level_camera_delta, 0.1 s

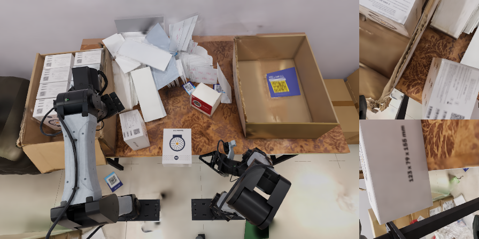R 104 819 171, -81 49 32, 47 87 -13, 97. L -277 610 298, -21 92 34, 83 -2 55, 98. Camera 881, -1 91 41, 100 1 0

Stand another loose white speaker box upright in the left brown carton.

R498504492507503513501 L527492489499519491501
